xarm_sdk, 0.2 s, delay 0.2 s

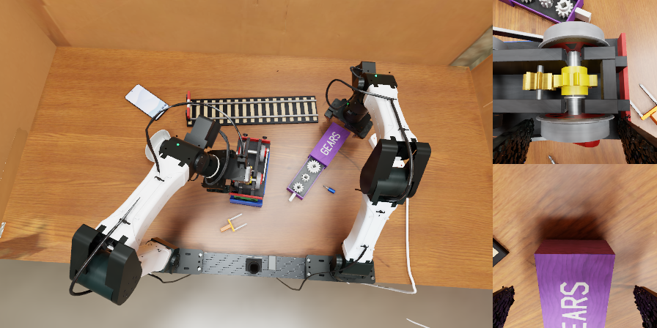R 442 -273 73, 2 0 -100, -55 -83 -1, 88. L 233 69 148, 0 -54 -84, -99 10 -7, 62. Camera 28 31 901, 31 1 -95, 5 -100 1
right.set_servo_cartesian([442.0, -273.0, 72.9, -179.4, -1.1, -33.5])
right.set_gripper_position(799)
left.set_servo_cartesian([232.9, 68.7, 147.8, -175.4, -32.5, -98.3])
left.set_gripper_position(563)

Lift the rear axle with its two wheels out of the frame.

right.set_servo_cartesian([440.7, -270.3, 73.8, -179.2, -1.3, -32.7])
right.set_gripper_position(786)
left.set_servo_cartesian([232.5, 68.8, 147.4, -175.6, -32.4, -98.2])
left.set_gripper_position(541)
